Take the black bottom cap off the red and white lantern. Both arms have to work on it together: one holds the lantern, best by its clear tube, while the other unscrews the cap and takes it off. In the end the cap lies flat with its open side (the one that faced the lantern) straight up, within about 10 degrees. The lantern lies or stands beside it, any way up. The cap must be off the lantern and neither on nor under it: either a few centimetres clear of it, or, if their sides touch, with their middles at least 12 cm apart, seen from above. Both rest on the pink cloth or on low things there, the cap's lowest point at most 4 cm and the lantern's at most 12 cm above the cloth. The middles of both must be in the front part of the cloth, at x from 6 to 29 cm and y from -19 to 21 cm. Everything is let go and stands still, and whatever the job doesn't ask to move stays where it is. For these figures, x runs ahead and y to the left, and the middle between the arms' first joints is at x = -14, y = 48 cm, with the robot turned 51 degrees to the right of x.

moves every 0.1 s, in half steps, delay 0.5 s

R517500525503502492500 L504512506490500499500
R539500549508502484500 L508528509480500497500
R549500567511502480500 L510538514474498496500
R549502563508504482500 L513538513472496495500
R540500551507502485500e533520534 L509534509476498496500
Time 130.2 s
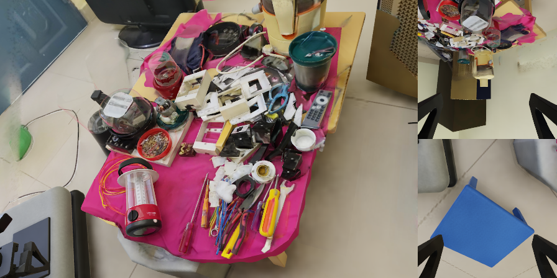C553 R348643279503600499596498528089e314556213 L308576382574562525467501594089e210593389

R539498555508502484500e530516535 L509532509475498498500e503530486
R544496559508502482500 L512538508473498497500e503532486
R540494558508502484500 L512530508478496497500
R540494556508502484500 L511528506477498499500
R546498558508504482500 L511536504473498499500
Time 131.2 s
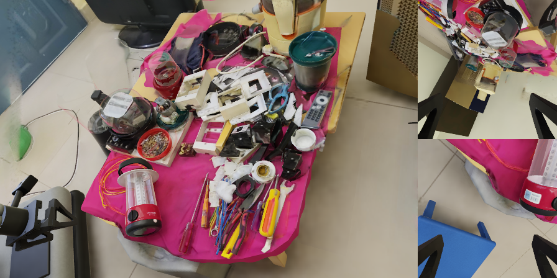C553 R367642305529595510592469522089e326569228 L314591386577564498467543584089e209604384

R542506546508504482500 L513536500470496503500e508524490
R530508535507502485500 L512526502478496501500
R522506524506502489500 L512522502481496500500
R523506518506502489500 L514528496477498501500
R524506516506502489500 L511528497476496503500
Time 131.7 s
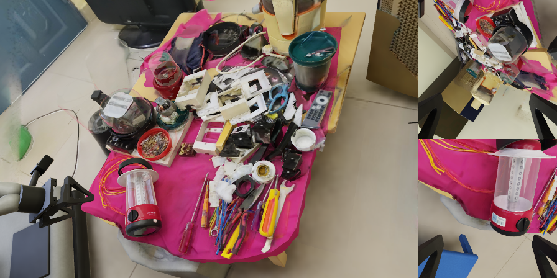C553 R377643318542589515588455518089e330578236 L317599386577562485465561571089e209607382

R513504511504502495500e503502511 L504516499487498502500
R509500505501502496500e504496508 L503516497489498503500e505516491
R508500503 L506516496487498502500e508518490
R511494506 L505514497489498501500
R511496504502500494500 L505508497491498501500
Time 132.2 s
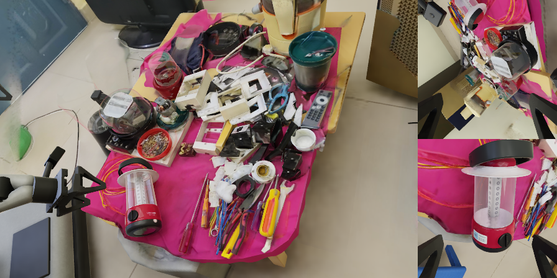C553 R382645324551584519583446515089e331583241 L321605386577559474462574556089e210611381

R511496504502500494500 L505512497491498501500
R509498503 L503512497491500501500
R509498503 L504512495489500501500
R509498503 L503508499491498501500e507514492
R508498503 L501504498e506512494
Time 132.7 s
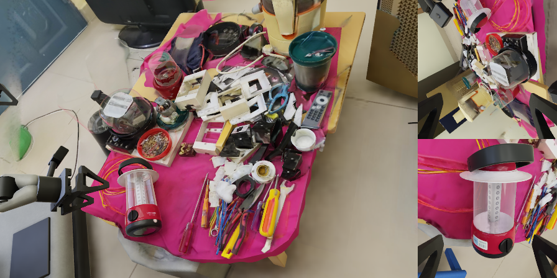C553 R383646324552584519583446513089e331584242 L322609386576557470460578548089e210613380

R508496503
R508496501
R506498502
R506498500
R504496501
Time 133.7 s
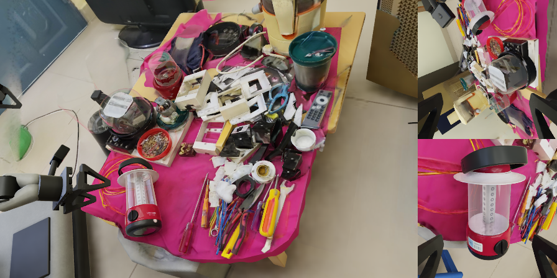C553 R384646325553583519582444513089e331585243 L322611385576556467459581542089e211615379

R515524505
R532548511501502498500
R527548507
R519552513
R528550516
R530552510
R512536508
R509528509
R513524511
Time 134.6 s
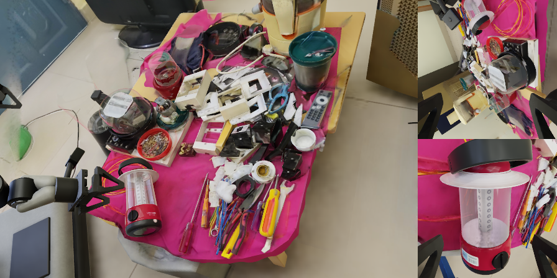C553 R390653327555582519581443513089e331589247 L322611385576556467459581542089e211615379

R515526505
R509524505
R506520506
R505516504
R503514503
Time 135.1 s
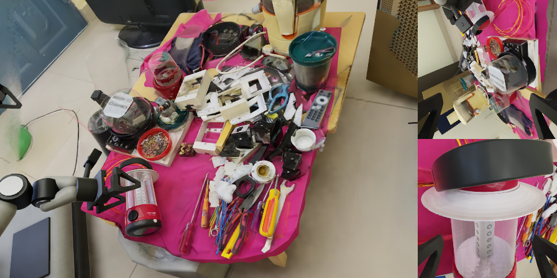C553 R397663329555582519581443512089e331593252 L322611385576556467459581542089e211615379

R503512503
R503514503
R506514502
R504512501
R500506500
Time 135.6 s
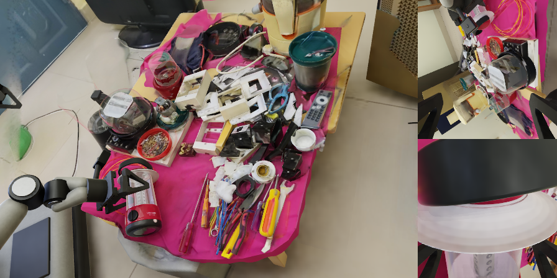C553 R399666330555582519581443512089e330595255 L322611385576556467459581542089e211615379

R497504501
R497504501
R497504501
R497504501
hold
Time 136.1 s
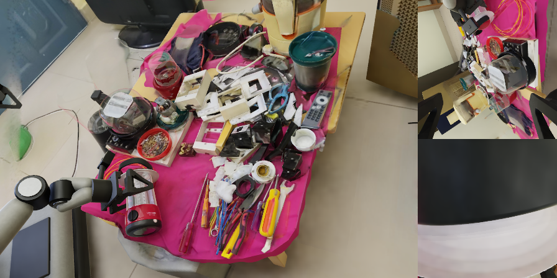C553 R400668330555582519581443512089e330596256 L322611385576556467459581542089e211615379

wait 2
R500500500497500501460
R500500500498500499460
R500500500500500500460
R498500499500500500460
R500498500500500500460
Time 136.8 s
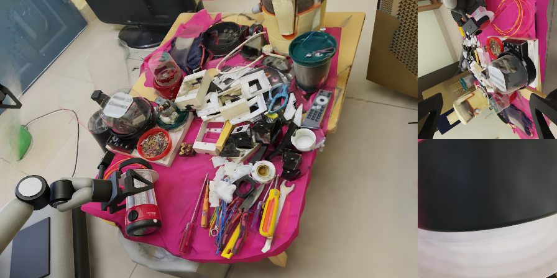C553 R400668330554582519581443512082e330596256 L322611385576556467459581542089e211615379

R500474500508500503490 L506510496491500501500
R497454501514500503490 L511522491480498502500
R494438500526500504490 L517532487469494504500
R497426503534500505490 L521534486464492507500
R493430502538502506490 L523538482460492508500
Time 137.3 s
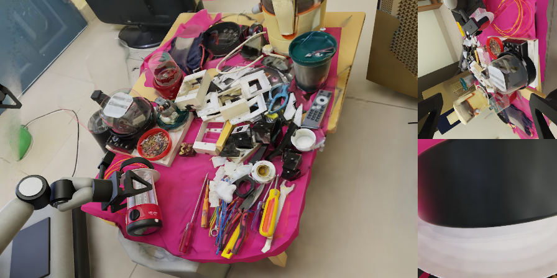C553 R400669330554582519581443513075e330596255 L322611385576556467459581542089e211615379

R485440499536502506490 L521536480460492506500e506520487
R480440504539500504490 L521536475462492506500e508522484
R475446504538500506490 L523532476461490508500
R474448502538500506490 L525528475461490508500
R472448503538500506490 L526528473461490508500
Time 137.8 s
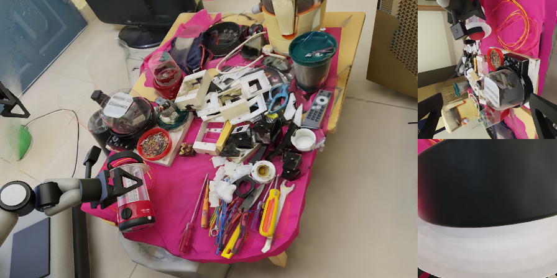C553 R398654331550578539585447498075e328596244 L328620380575548455453587515089e212617377

R471446505538500506490 L527528471463490509500
R468452506538500506490 L527526471463490509500
R466456508538500506490 L528524467463488509500
R464458507538500506490 L528524467463486511500
R464460507538500506490 L529522463463488511500
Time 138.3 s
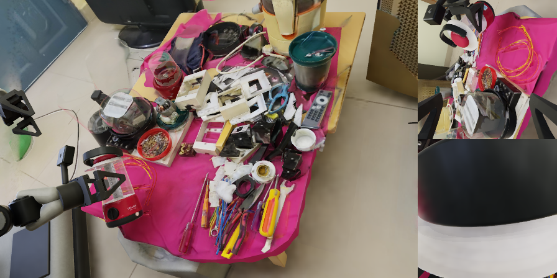C553 R391642332545564562588457481075e322600232 L333629373574538445445581481089e214621374

R464460507538500506490 L530518461463488509500
R464464507538500506490 L530516461465486511500e512524470
R464466507540500507490 L530516461465486511500
R465468505540500507490 L531514458466486512500
R465472505540500507490e468518487 L532516460466484514500
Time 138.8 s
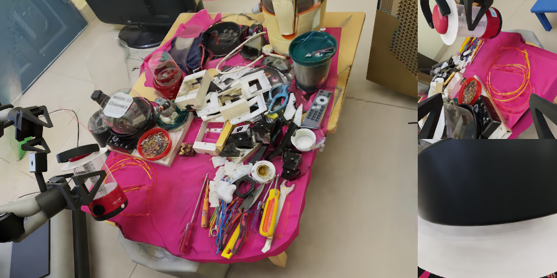C553 R384633333543546578590469469075e314605225 L339637364576529442440565454089e215625371

R466472506540500507490e472516491 L534512461468484515500
R469474504540500507490 L535512459468484515500
R478482503532500506490 L536508461470484515500
R484486503526500504490 L535506463470486515500
R492488504516500503490 L525500483482490509500e518506496
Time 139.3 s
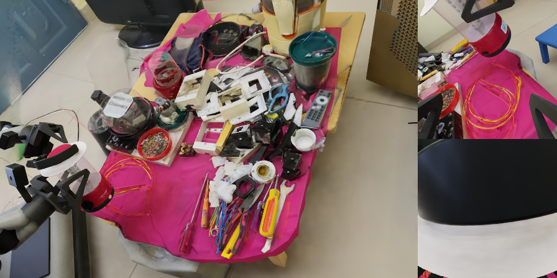C553 R376626334541520589591487461075e305612221 L346643353579520443440538430089e219630364

R497486501508500501490e505494497 L525498489489492507500e519502506
R500486500e512488496 L525504489491494509500
R502486501 L525502481489496509500
R504486501 L522502491491494508500
R504486501 L516500495494494504500
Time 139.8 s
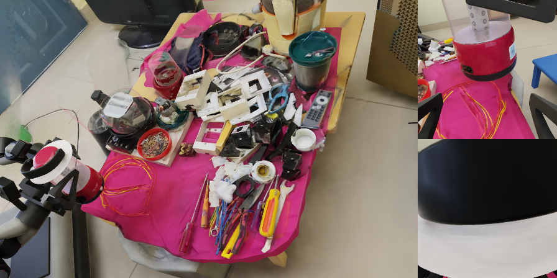C553 R371624335541502591591500459075e299616220 L354645342583515446444510417089e224634358

R502486501 L514502496
R502490501 L513504498e513498513
R502494501e512486496 L513502498e512496515
R500496500e512484496 L511502499
L509504497
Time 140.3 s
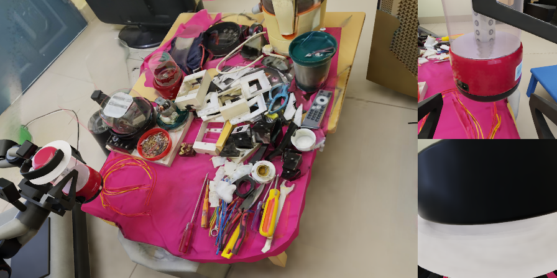C553 R370624335541501591591501459075e300615220 L359646338584517448447500415089e229635358

R501508498 L511506499
R500508500 L508504501
R498506499 L505504504
L501504504
L501504504
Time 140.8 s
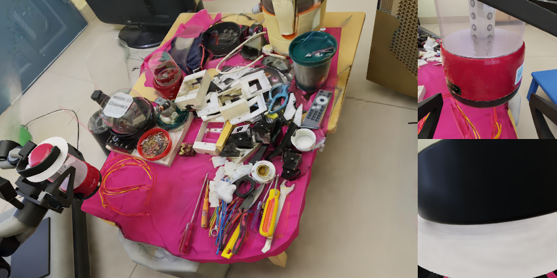C553 R371622335541500591591500459075e301614220 L362645336584517448447499415089e231635359

L501504504
L501504504
L501504504
L499502502
hold
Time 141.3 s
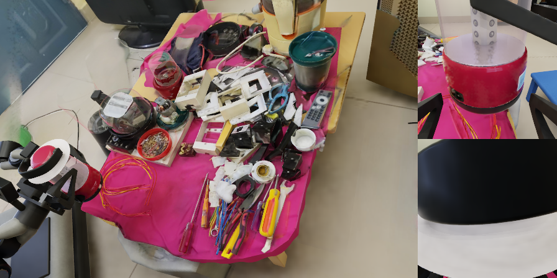C553 R371623335541501591591501459075e301614220 L363645336584517448447499415089e232635359

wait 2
L506508496499500502500
L512514489497500503500
L517512487
L520502490
L517496493
Re509488497 L511496493
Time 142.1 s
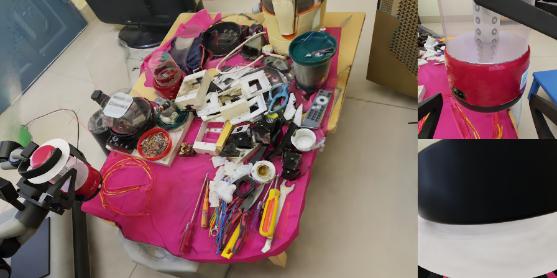C553 R371623335541501591591501459075e301613219 L363646336584518449448499415089e233636358

Re509488497 L505500497
Le503498509
L503500499500500500460e503496509
L501498498500500500460
L500498500500500500460
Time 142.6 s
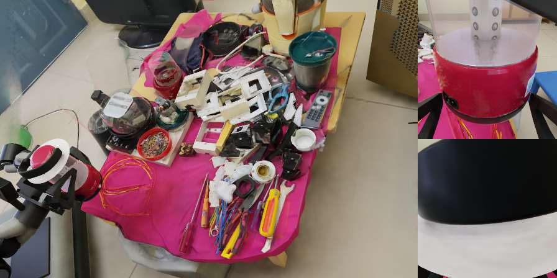C553 R371622335541500591591501459075e302613219 L366648334584518448448498415089e236636358

L500498500500500500460
L500500500500500500460
R499500502500490500490 L502498501500510500490
R497498501500482500490 L501498503500520500490
R495494503501470498490 L502498501498532499490
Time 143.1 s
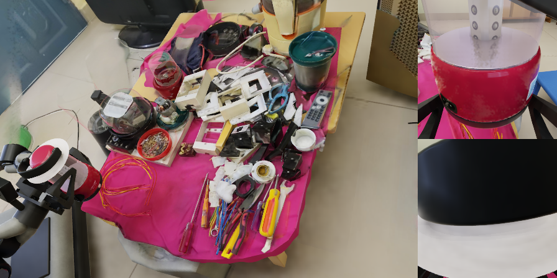C553 R371622335541500591591501459075e303612219 L367648334584518449448498415086e237636359

R495494503501462498490 L502496501499538497490
R495496503500460500490 L503496503501540498490
R496494501502462501490 L505492504501540498490
R496492501503462499490 L507492504501538498490
R495492503503462499490 L506492506501538498490
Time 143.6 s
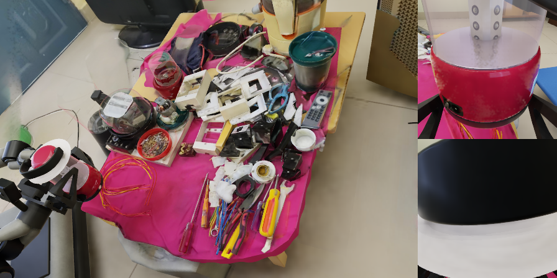C553 R370623335527501596596501473075e305610219 L367649334575518436436497423086e241634364

R497492503502462501490 L506492506501538498490
R499490502502464501490 L509492505499536497490
R499490502503464499490 L511492504499536497490
R498492499503462499490 L509492503499538497490
R499492502502478501490 L510490501499522497490
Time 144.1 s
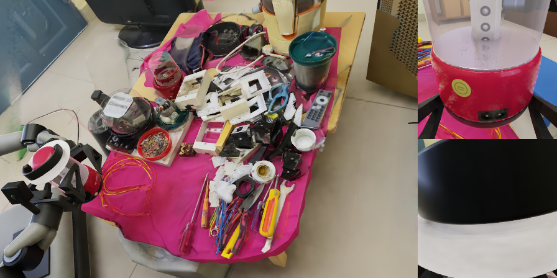C553 R368623335492500600600502508075e311607223 L367649334548518414413497451086e253629371

R501490503502494501490 L509494499501506498490
R497490501 L503506499
R498490499 L501510498
R497488501 L501512498
R496486501 L499512497e506492506
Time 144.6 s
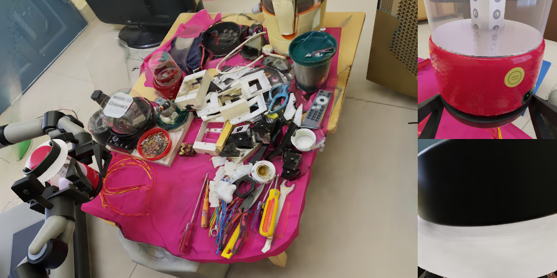C553 R368622335467499594594502533075e316607228 L368649335524517404403497475086e264625374

R496488501 L499512497e506490508
R497490501 L500504500
R497492501
R497492501
R499494502
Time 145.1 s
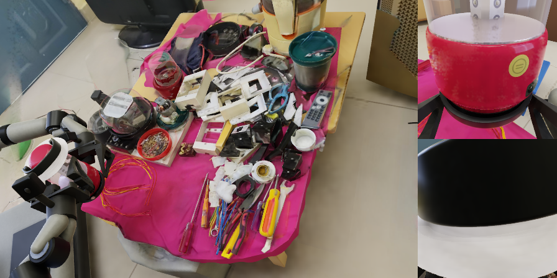C553 R368621335467498594594502533075e317607229 L369651335525517405403497474086e267624374

R499494502
R499496502
hold
hold
hold
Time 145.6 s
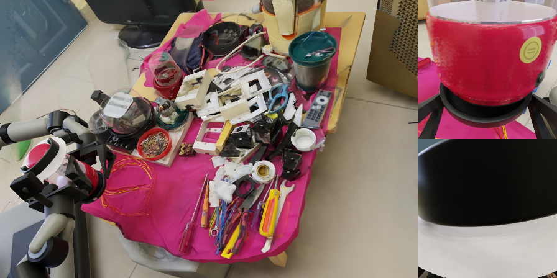C553 R368620335467498594594502533075e317606229 L369652335525517405403497475086e267623375

R529502489500510500490 L506512496502490501490
R556504477500518500490 L512522496506480502490
R571516469500524500490 L513530494507480504490
R571530469497524501490 L509534492507482504490
R561528476499522502490 L512526496505484504490
R558534477500522500490 L511524493505484504490
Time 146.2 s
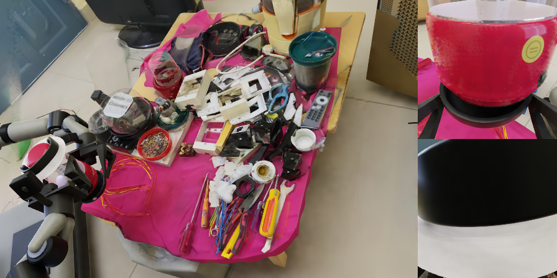C553 R371619334470498595595501530075e317606229 L371652335530517406405498469086e266623374

R559540475501522498490 L515528494507482504490
R554544476500522500490 L512524489506484502490
R552550477499522502490 L513526492505482504490
R551556479499524502490 L515526492505482504490
R549556480499524502490 L514524490504484501490
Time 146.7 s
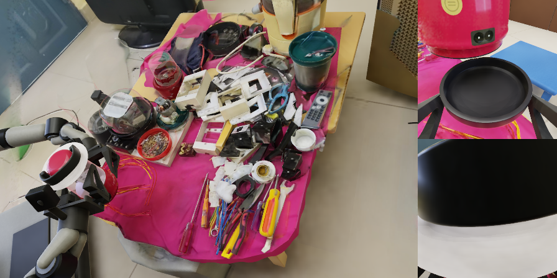C553 R388623327489498599599501511075e318608231 L374658335544523413411498454086e263626373

R542558480500524500490 L511524491504484501490
R541564484500524500490 L511526491505482504490
R534562486500522500490 L511524493505482504490
R522560491499518502490 L509524492506486502490
R515554494499516502490 L506522494504488501490
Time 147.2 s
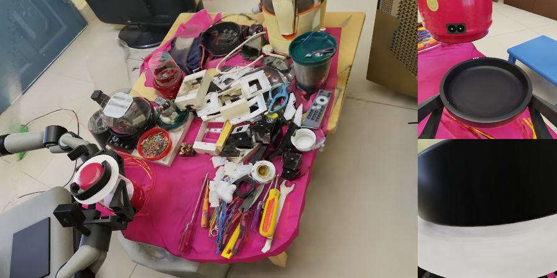C553 R402634321510498599599501490075e318612236 L378664334557527422419498441086e262628370

R509544499500514500490 L506520496503490503490
R504538499498510499490 L504520495503492503490
R503536497498508499490 L503516497504492501490
R503526497500506500490 L501514496501494503490
R500524500 L497518495
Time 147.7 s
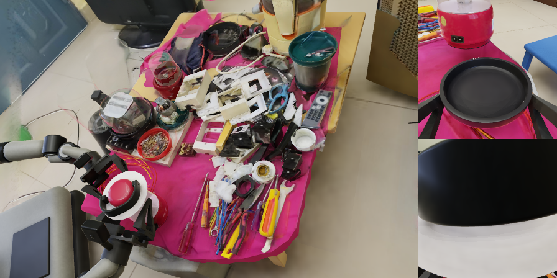C553 R410646318528498596596501472075e317615243 L381669334566531431428500431086e261630366

R497524501 L499516496
R495520503 L501518498
R497516503 L501514496
R497514503 L501514498
R498512506 L503514499
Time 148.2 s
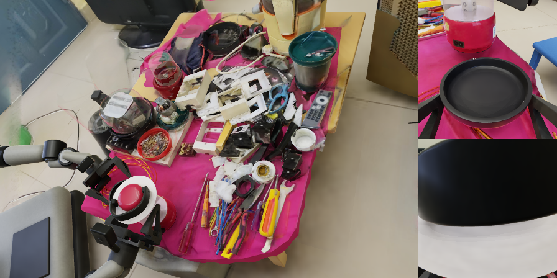C553 R412651317534497594594501466075e317617247 L382671333568532435431499428086e261631365

R494512504 L502510501
R494508504 L501504498
R493512502
R493512502
R492510504
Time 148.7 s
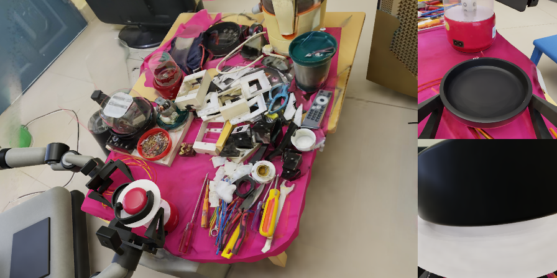C553 R412654317534497594594501466075e318617250 L381675333568533435431499427086e261631364

R492510504
R494508504
R495508503
R496508501
R498506499
R498506499
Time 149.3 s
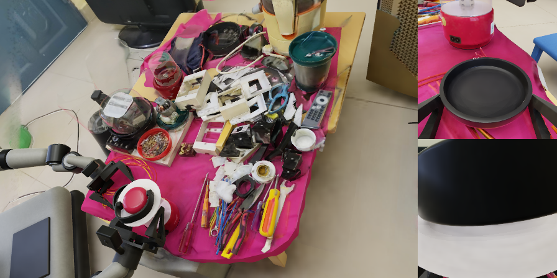C553 R412654317533497594594500467075e318617251 L381676332568533435431499427086e262631363

R498506499
R498506499
R498504499
hold
hold
R501500498500500500515 L500500500500500500514
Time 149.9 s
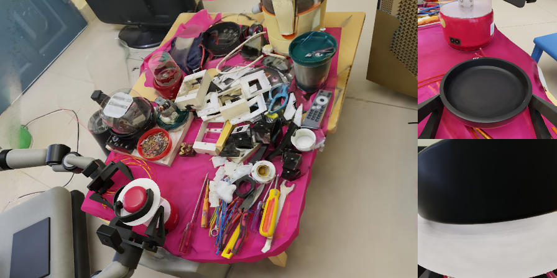C553 R412654318533497594594500467075e318617251 L381676332568533435431499427086e262631363

R501500498500500500515 L500500500500500500505
R500502500500500500514
hold
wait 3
R493498477 L490492511
R484498453 L478482522
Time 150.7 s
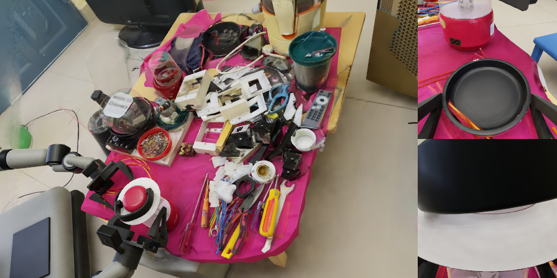C553 R412655318533498594594500467089e318617251 L381676332568533435431499427089e262631363

R478494432 L471470530
R473500428 L465466530
R473498436 L467464523
R482498454 L476478515
R483466456 L479458512
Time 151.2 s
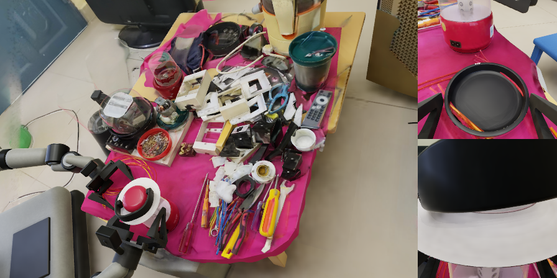C553 R411652312533496594594499467089e316617246 L380672335569533435431501427089e259631365

R482432448 L480428510
R487450462 L487446506
R498488480 L495484503
R497502501 L494510500
R495508503 L494510498
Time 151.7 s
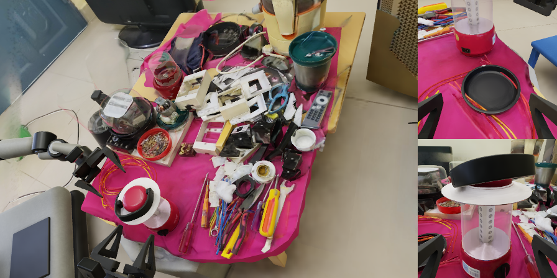C553 R405650300533497594594501467089e311617234 L374664339568534435432499427089e253630370

R498506499 L494508498
L496506499
L497504497
L497502497
L499502497
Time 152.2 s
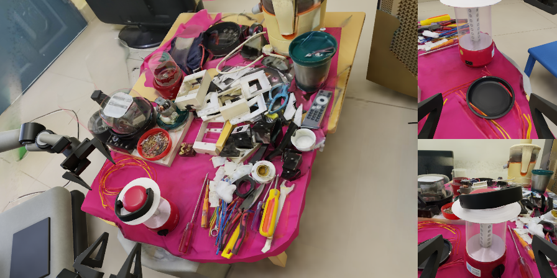C553 R404643295532498595595499467089e307614225 L374655341569533435431501427089e250629373

hold
hold
hold
hold
hold
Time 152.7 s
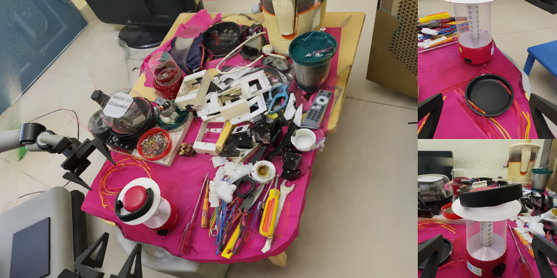C553 R404643295533498594594500467089e307614225 L373656341569533435431500427089e250629373

hold
hold
hold
hold
hold
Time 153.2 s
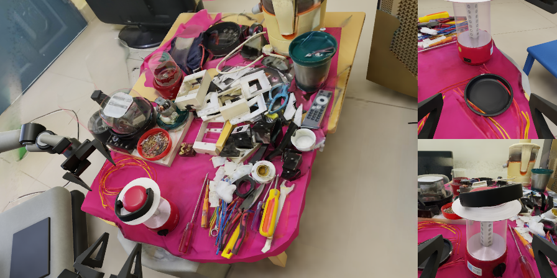C553 R404643295533498594594500467089e307615225 L373656341568533435431500427089e250629373

hold
hold
hold
hold
hold
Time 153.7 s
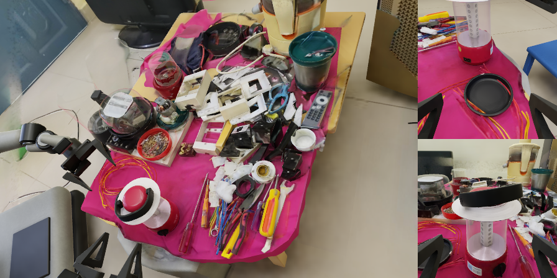C553 R404643295533498594594500467089e307615225 L373656341568533435431500427089e250629373

done
